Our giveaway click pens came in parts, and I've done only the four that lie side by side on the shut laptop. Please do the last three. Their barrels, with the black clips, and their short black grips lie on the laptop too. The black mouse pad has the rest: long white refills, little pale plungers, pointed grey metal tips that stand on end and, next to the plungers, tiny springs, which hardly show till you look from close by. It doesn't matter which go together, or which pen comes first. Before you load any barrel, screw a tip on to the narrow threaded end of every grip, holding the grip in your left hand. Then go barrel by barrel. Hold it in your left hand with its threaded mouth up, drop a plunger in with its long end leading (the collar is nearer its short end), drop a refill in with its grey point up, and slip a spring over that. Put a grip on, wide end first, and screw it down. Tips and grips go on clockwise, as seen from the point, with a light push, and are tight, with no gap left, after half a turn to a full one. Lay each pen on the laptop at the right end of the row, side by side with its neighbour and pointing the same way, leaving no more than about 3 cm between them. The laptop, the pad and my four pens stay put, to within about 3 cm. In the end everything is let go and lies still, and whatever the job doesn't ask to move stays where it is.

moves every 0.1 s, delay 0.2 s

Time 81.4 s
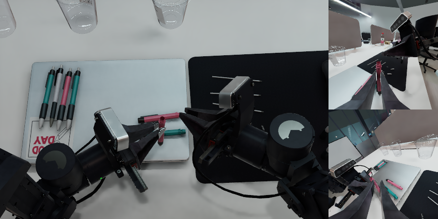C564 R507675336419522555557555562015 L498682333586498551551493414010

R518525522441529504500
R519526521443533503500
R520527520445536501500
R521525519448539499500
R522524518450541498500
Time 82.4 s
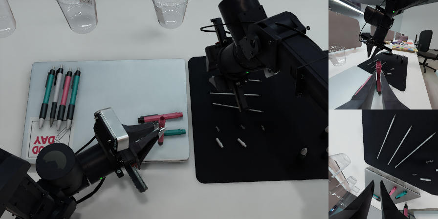C564 R521693366471593523523530407015 L498682333586498551551493414009

R521514502482518493500
R513504497491508496500
R507501490494503497500
R503498492497500499500
R502497495
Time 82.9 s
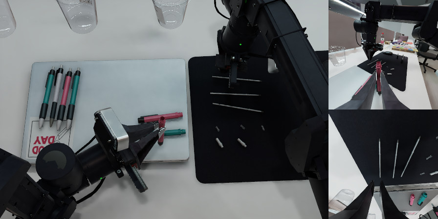C564 R528701373487599503491501400015 L498682333586498551551493414009

R502496496
R502495496
R502500495
R502501497
R501497499
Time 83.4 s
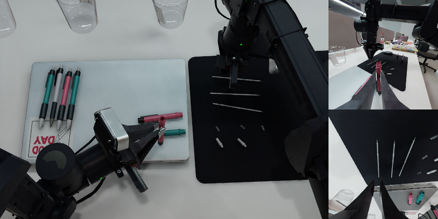C564 R529701372488599501491500400015 L498682333586498551551493414009

R499495501
R499498501
hold
hold
R500502498
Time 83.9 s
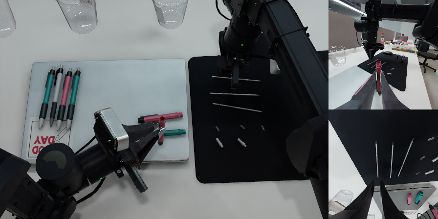C564 R529700372487599502491501400015 L498682333586498551551493414009

R500502499
hold
hold
R500503499
R500502499
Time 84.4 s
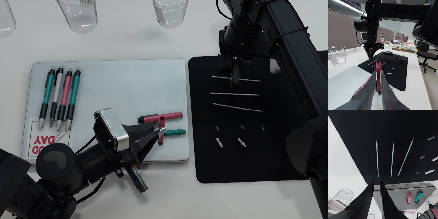C564 R529699372487599502491501400015 L498682333586498551551493414009

hold
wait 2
R503504500500501501500
R506508500500501502500
R509511504502502504500
R511513507504502506500
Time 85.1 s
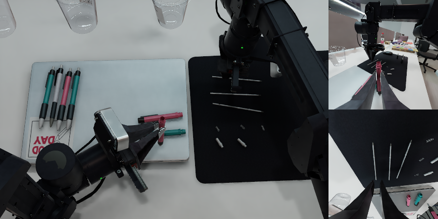C564 R529704370487599498491496400015 L498682333586498551551493414009

R509513507504501505500
R503511507503500503500
R501508506503500501500
R502508504
R502508504
